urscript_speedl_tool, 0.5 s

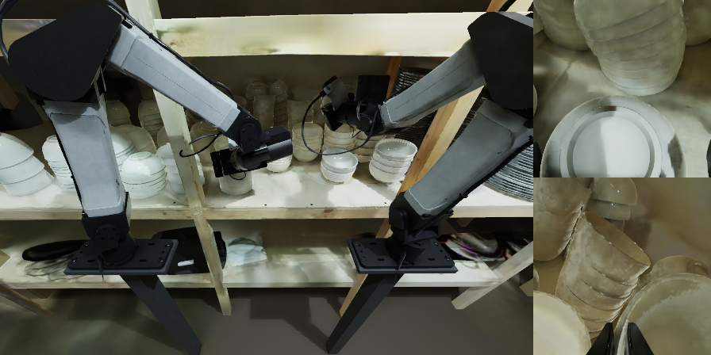R 195 226 666, -34 19 92, 77 -50 39, 9. L -89 332 509, -29 57 77, 93 -1 36, 97. Camera 427, 0 61 79, 100 -1 0

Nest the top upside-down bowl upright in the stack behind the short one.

speedl(in_tool([-0.004, -0.009, -0.052, 0.14, -0.42, 0.02]), a=5) # right
rq_move(255) # right
speedl(in_tool([-0.006, -0.001, 0.009, 0.00, -0.01, 0.00]), a=5) # left
rq_move(0) # left
